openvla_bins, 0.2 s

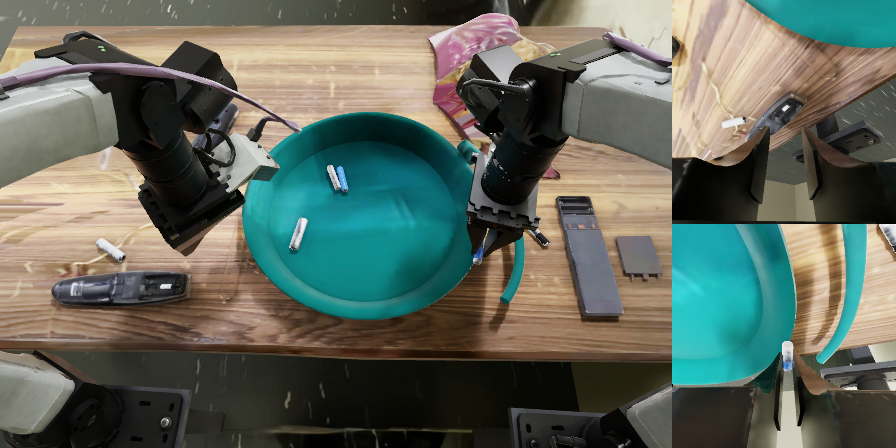R 193 27 560, 3 48 88, 96 24 -17, 9. L -200 15 553, 2 44 90, 59 72 -36, 34. Camera 599, -2 -43 -90

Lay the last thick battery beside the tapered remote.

146 131 127 129 124 120 0 146 123 130 127 119 110 99
